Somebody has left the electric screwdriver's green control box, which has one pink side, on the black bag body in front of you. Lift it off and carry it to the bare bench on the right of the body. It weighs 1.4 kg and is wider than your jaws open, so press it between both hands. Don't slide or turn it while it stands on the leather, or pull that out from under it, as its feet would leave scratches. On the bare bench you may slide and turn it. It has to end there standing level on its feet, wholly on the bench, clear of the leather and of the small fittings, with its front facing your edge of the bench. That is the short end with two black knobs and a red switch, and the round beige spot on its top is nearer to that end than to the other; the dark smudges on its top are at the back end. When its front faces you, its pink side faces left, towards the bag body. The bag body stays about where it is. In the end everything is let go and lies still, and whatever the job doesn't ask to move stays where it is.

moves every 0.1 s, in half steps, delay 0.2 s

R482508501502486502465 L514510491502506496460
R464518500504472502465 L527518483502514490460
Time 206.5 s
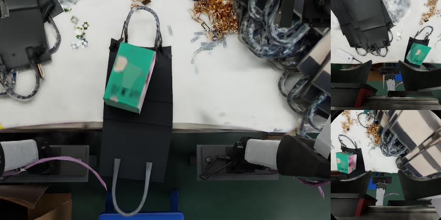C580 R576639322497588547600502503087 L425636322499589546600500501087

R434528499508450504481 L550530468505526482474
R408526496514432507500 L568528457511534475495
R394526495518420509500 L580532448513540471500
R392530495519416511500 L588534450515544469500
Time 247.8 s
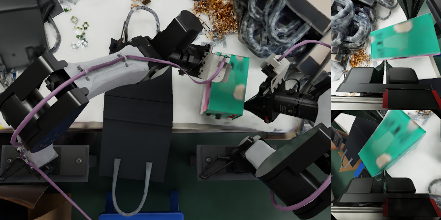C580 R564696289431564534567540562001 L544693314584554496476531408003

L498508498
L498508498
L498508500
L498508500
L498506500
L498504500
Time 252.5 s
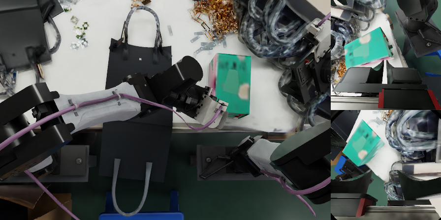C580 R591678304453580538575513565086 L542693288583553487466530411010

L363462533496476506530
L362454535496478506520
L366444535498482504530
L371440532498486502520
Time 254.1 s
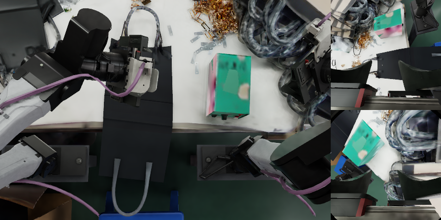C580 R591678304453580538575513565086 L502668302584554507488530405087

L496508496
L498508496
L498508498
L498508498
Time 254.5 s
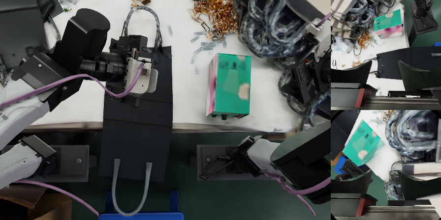C580 R591678304453580538575513565086 L501667302584553506488530406087

L498508498
L498508498
L498508498
L498504500
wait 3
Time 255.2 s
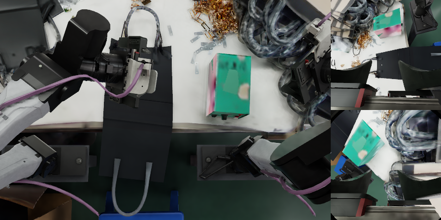C580 R591678304453580538575513565086 L501668302584554506488530405087

hold
hold
hold
hold
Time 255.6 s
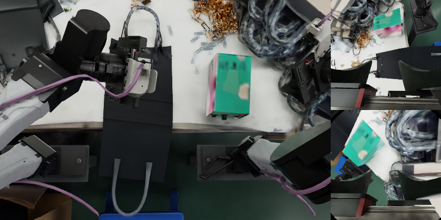C580 R591678304453580538575513565086 L501668302584554506488530405087

hold
hold
hold
hold
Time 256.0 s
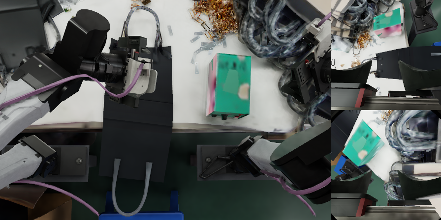C580 R591678304453580538575513565086 L501668302584554506488530405087

hold
hold
hold
hold
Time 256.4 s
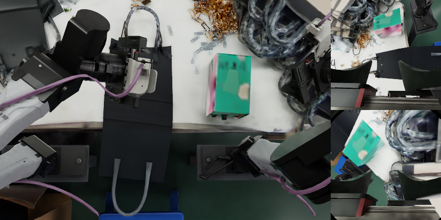C580 R591678304453580538575513565086 L501668302584554506488530405087

done
